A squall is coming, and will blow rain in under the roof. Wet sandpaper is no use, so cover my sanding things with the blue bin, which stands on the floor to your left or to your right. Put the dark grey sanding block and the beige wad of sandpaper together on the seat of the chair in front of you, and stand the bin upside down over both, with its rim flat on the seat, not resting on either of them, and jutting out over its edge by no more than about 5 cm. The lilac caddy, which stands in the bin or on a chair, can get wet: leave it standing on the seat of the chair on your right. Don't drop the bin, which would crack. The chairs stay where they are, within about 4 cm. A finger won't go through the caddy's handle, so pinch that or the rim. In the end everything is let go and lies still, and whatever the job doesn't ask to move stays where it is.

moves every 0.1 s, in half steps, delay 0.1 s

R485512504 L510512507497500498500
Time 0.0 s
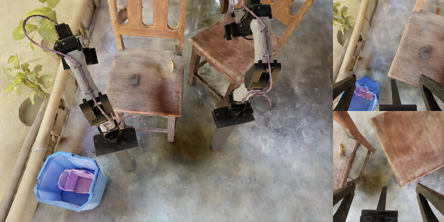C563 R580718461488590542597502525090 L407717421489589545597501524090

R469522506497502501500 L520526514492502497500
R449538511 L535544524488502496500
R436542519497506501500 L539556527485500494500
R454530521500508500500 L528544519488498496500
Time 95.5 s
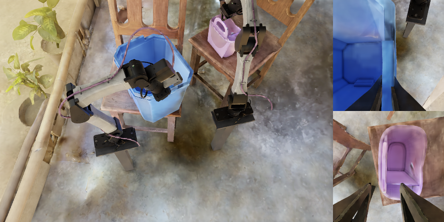C563 R576727500486596525587500550042 L500721384539588528545509411007

L483528503500494510493
L485524504500494510493
L485524504500494510493
L483522503500494510493
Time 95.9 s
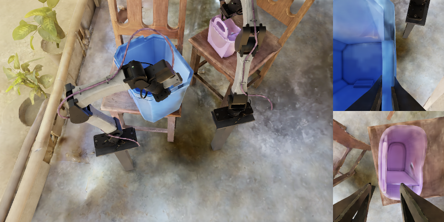C563 R576727500486596525587500550042 L500722384540587528545509411007

L482522505500494510493
L483522503500494510493
L483522503500494510493
L483522503500494510493
L484522506499494512493
L482520505499494512493
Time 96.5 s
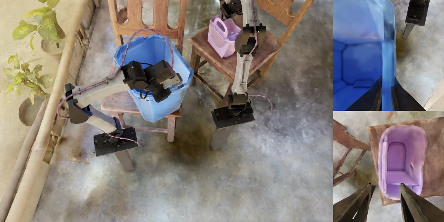C563 R576727500486596525587500550042 L500722384541587529545509411007

L483520503499496512493
L483520503499496512493
L483518503499496512493
L483518503499496512493
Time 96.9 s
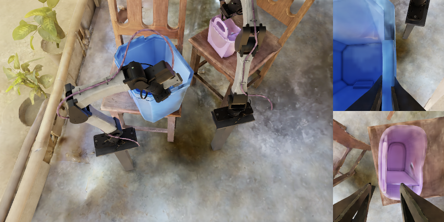C563 R576727500486596525587500550042 L500722384541586529545509411007

L483518503499496512493
L483518503499496512493
L483518503499496512493
L483518503499496512493
L483518503499496512493
L483518503499496512493
L483518503499496512535
L483518503499496512535
L486518495493498510525
L500512476483504500500
L501512474483504500500
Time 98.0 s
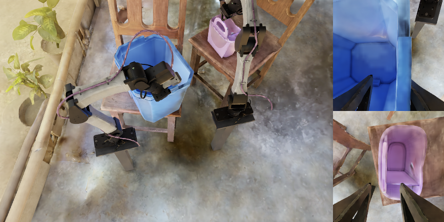C563 R576727500486596525587500550042 L498723388536586537548517414041

L501510474483504500500
R493498495498502503500 L500492468480506501500
R488496489498504506500 L498468464480506498500
R481494482496506509500 L501432464484506491500
R477494477494508513500 L502408462486506485500
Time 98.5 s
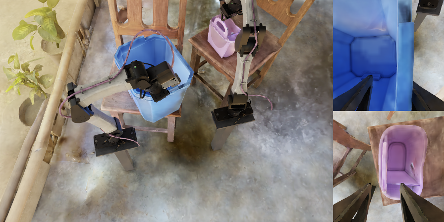C563 R576727499486596524587501549042 L495723386529590533546517413042

R471484472496508517500 L496400468486500481500
R463478465496508519500 L489400473486494478500
R468478468499506516500 L492430477486494481500
R464478470499506516500 L485448490484484474500
